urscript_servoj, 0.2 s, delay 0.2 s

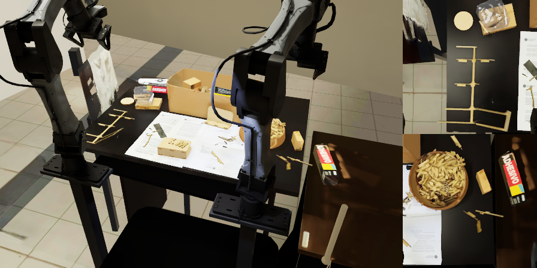R joints -14 77 97 -84 -6 -12, 270 -322 316, 45 1 -89, 0 -100 -1, 93. L joints 14 79 100 -85 5 11, 276 328 317, 44 2 -90, 2 -100 -1, 95. Camera -636 -347 712, 78 26 -57, 32 -95 0
servoj([-0.2377, 1.3373, 1.6995, -1.4745, -0.1098, -0.2070]) # right
rq_move(13) # right
servoj([0.2357, 1.3736, 1.7425, -1.4896, 0.0839, 0.1980]) # left
rq_move(8) # left

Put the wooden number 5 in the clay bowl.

rq_move(10) # right
servoj([0.2367, 1.3551, 1.7336, -1.4958, 0.0909, 0.1996]) # left
